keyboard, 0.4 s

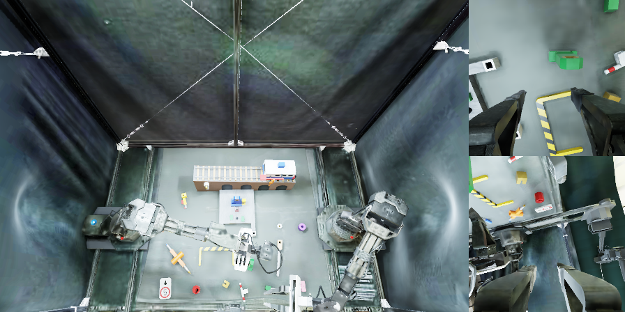R 112 995 -45, -89 46 4, -15 -20 -97, 23. L 50 1116 114, 23 97 -4, -17 0 -99, 49. Camera 1228, 0 90 44, 100 0 0

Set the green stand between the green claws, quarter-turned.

L> d5 f7 s13 k1 e1 l1
